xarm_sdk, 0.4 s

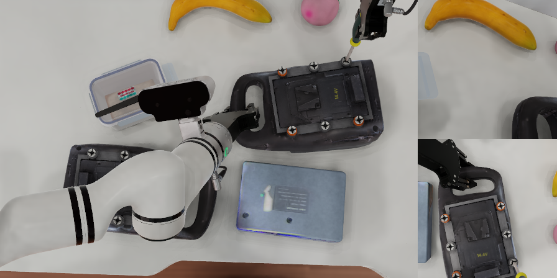R 458 -148 227, 5 -2 -100, 100 -6 5, 19. L 398 14 43, 58 -26 -77, 2 -94 34, 34. Camera 139 9 800, 27 7 -96, 2 -100 -7
right.set_servo_cartesian([457.7, -148.0, 226.8, 177.0, 0.8, 86.4])
right.set_gripper_position(257)
left.set_servo_cartesian([397.8, 14.5, 42.5, 156.6, -32.5, 14.4])
left.set_gripper_position(452)

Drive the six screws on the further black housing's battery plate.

right.set_servo_cartesian([456.0, -147.8, 233.3, 176.6, -2.0, 48.0])
right.set_gripper_position(0)
left.set_servo_cartesian([397.8, 14.6, 42.5, 156.6, -32.5, 14.4])
left.set_gripper_position(0)
